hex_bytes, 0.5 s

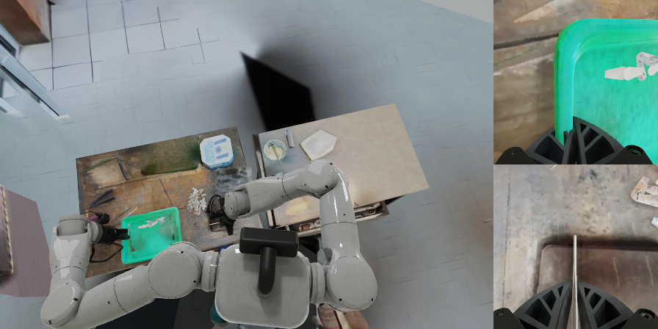R -81 1312 263, -33 94 -8, -23 0 97, 4. L -455 1296 196, 37 93 7, 91 -37 18, 2. Camera 1327, 1 93 36, 100 -1 0

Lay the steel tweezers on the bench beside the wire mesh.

800800800800800800B2F8008008008008008008DE
